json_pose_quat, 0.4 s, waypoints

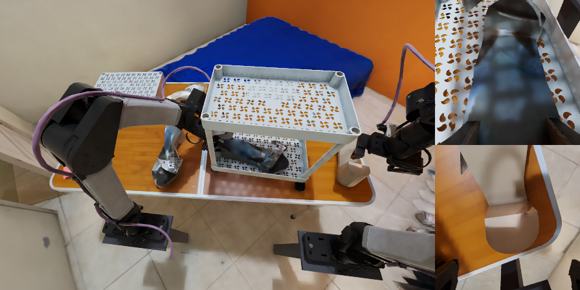R 232 -390 135, 5 -6 -100, -36 -93 4, 89. L 277 28 90, -16 -81 -56, -98 18 2, 39. Camera -28 11 620, 50 10 -86, 11 -99 -5
{"right": {"position": [0.232, -0.390, 0.135], "rotation": [0.024, 0.982, -0.184, 0.031], "gripper": 0.089}, "left": {"position": [0.277, 0.028, 0.090], "rotation": [0.366, 0.567, -0.676, 0.295], "gripper": 0.039}}

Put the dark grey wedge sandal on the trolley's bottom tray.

{"right": {"gripper": 0.090}, "left": {"position": [0.271, 0.030, 0.071], "rotation": [0.351, 0.587, -0.677, 0.273], "gripper": 0.054}}
